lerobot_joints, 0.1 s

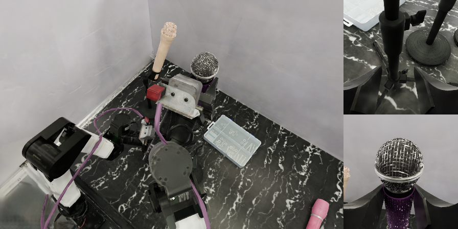R joints 58 120 132 17 45 -24, 402 107 521, 93 17 34, 16 -99 6, 40. L joints 5 106 31 57 64 15, 365 188 76, 50 -86 -13, -86 -51 4, 48. Camera 149 -3 853, 39 29 -87, 61 -79 0
{"right_j1.pos": 57.9, "right_j2.pos": 120.2, "right_j3.pos": 131.9, "right_j4.pos": 16.7, "right_j5.pos": 44.8, "right_j6.pos": -24.5, "right_grip.pos": 44, "left_j1.pos": 5.0, "left_j2.pos": 106.3, "left_j3.pos": 31.0, "left_j4.pos": 56.8, "left_j5.pos": 63.6, "left_j6.pos": 15.0, "left_grip.pos": 53}

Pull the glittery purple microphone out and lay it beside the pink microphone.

{"right_j1.pos": 53.4, "right_j2.pos": 110.8, "right_j3.pos": 124.9, "right_j4.pos": 3.8, "right_j5.pos": 44.8, "right_j6.pos": -13.4, "right_grip.pos": 0, "left_j1.pos": 6.7, "left_j2.pos": 104.8, "left_j3.pos": 28.2, "left_j4.pos": 61.4, "left_j5.pos": 60.6, "left_j6.pos": 12.9, "left_grip.pos": 53}
